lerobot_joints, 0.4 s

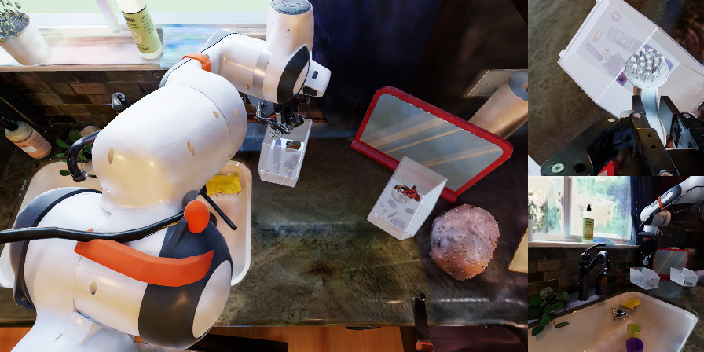R joints 0 26 -16 -90 6 119 43, 678 -160 195, 5 -4 -100, 86 51 2, 22. Camera 165 -171 850, 47 7 -88, 13 -99 -1
{"j1.pos": 0.1, "j2.pos": 26.2, "j3.pos": -15.7, "j4.pos": -89.8, "j5.pos": 6.1, "j6.pos": 118.7, "j7.pos": 42.5, "grip.pos": 25}

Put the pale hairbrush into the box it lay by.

{"j1.pos": 0.5, "j2.pos": 35.7, "j3.pos": -15.3, "j4.pos": -84.2, "j5.pos": 1.3, "j6.pos": 125.8, "j7.pos": 35.9, "grip.pos": 0}
